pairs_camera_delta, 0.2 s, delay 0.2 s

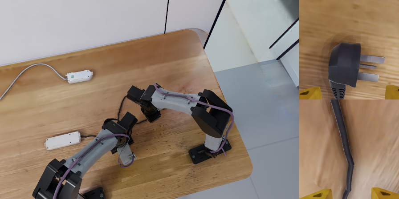R 5 78 926, 1 37 93, 56 77 -31, 31. L -132 212 879, -4 41 91, -87 44 -24, 51. Camera 942, 0 -37 -93

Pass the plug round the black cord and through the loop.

R: position x=-4 y=+14 z=+36 rotation rx=+0.0 ry=+0.1 rz=+0.6 grip=-1 | L: position x=+5 y=+2 z=+29 rotation rx=+2.1 ry=+1.5 rz=-0.6 grip=-1
